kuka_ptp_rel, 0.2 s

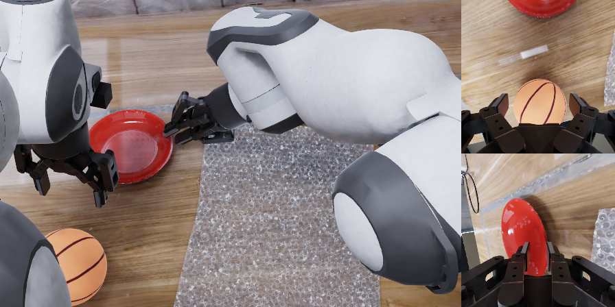R joints 23 49 -5 -91 80 135 -77, 670 92 50, 13 74 -66, -14 -64 -75, 22. L joints -2 11 0 -126 5 126 -30, 505 251 148, -18 7 -98, -34 -94 -1, 79. Camera 43 74 894, 56 -7 -83, -12 -99 0

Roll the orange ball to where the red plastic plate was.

R: PTP_REL {A1 -0.54, A2 -2.34, A3 -0.24, A4 -1.67, A5 -1.21, A6 -0.80, A7 0.71}
L: PTP_REL {A1 -0.04, A2 -0.38, A3 -0.01, A4 0.14, A5 -0.03, A6 -0.52, A7 0.00}
L: GRIP(79.0)
